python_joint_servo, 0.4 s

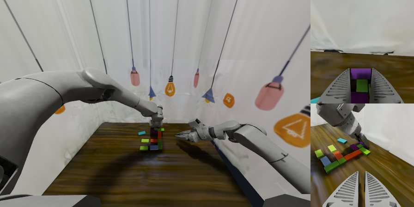R joints -79 -49 3 -128 29 -54 35, 363 -149 69, 51 57 -64, 75 -66 0, 15. L joints -30 11 133 -87 -156 -8 47, 521 19 21, 57 3 -82, 5 -100 0, 57. Base. Camera -122 25 585, 89 -1 -45, 0 -100 1
right.servo_j([-1.370, -0.857, 0.053, -2.238, 0.514, -0.946, 0.615])
right.gripper.move(0.015)
left.servo_j([-0.517, 0.188, 2.322, -1.516, -2.724, -0.148, 0.815])
left.gripper.move(0.057)
base.move(0.000, 0.000, 0.000)

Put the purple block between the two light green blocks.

right.gripper.move(0.016)
left.servo_j([-0.532, 0.191, 2.319, -1.529, -2.727, -0.145, 0.818])
left.gripper.move(0.049)
